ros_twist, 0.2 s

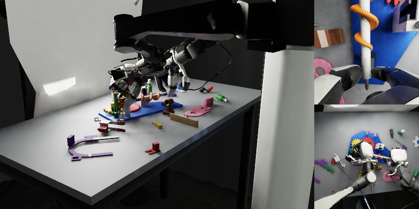R 428 -81 61, -8 16 -98, 97 -20 -11, 13, tips -14 -91 78, -13 -52 83, -23 -74 14, -41 -74 7, -58 -73 -5. L 468 142 64, 2 30 -95, 98 -17 -4, 37, tips 12 -103 79, 13 -41 79, 18 -72 14, 35 -73 4, 53 -71 -3. Camera -527 1046 492, 64 -71 -31, -74 -67 0

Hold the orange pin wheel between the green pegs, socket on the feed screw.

right_twist: {linear: {x: -0.006, y: 0.012, z: 0.001}, angular: {x: 0.07, y: 0.36, z: 0.03}}
right_gripper: {position: 0.000}
right_thumb: {thumb_x: 0.000, thumb_y: 0.000, thumb_z: 0.000}
right_index: {index_x: 0.000, index_y: 0.000, index_z: 0.000}
right_middle: {middle_x: 0.000, middle_y: 0.000, middle_z: 0.000}
right_ring: {ring_x: 0.000, ring_y: 0.000, ring_z: 0.000}
right_little: {little_x: 0.000, little_y: 0.000, little_z: 0.000}
left_twist: {linear: {x: 0.000, y: 0.000, z: 0.000}, angular: {x: 0.00, y: 0.00, z: 0.00}}
left_gripper: {position: 0.043}
left_thumb: {thumb_x: 0.000, thumb_y: 0.000, thumb_z: 0.000}
left_index: {index_x: 0.000, index_y: 0.000, index_z: 0.000}
left_middle: {middle_x: 0.000, middle_y: 0.000, middle_z: 0.000}
left_ring: {ring_x: 0.000, ring_y: 0.000, ring_z: 0.000}
left_little: {little_x: 0.000, little_y: 0.000, little_z: 0.000}
